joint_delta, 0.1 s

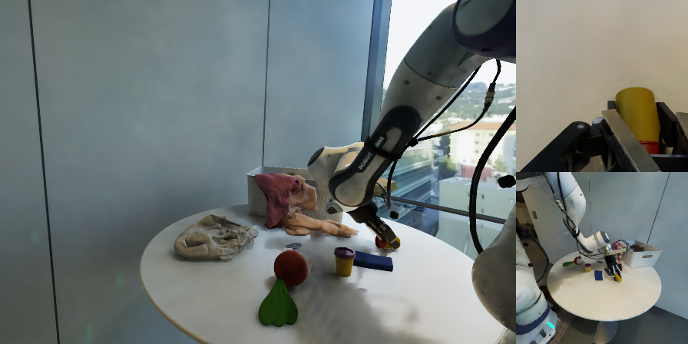R joints -24 0 0 -137 -51 116 -46, 334 -322 23, -42 -57 -71, -80 59 0, 40. Camera 32 486 331, 73 -66 -15, -67 -74 4

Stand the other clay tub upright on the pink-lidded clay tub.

R501505502508502496499461
